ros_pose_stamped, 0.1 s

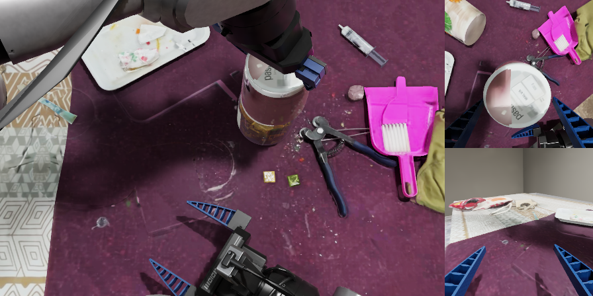R 238 66 78, 42 90 -10, 91 -42 0, 101. L 465 -54 232, 11 -25 -96, -51 -85 16, 100. Camera 149 -18 849, 30 4 -95, 12 -99 0
right_pose: {position: {x: 0.2384, y: 0.0656, z: 0.0784}, orientation: {x: -0.626, y: -0.400, z: -0.563, w: 0.361}}
right_gripper: {position: 0.1010}
left_pose: {position: {x: 0.4649, y: -0.0540, z: 0.2323}, orientation: {x: 0.957, y: -0.255, z: 0.083, w: 0.106}}
left_gripper: {position: 0.1001}

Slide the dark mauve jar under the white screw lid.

right_pose: {position: {x: 0.2384, y: 0.0657, z: 0.0784}, orientation: {x: -0.626, y: -0.400, z: -0.563, w: 0.361}}
left_pose: {position: {x: 0.4490, y: -0.0432, z: 0.2331}, orientation: {x: 0.958, y: -0.256, z: 0.080, w: 0.102}}
left_gripper: {position: 0.1010}
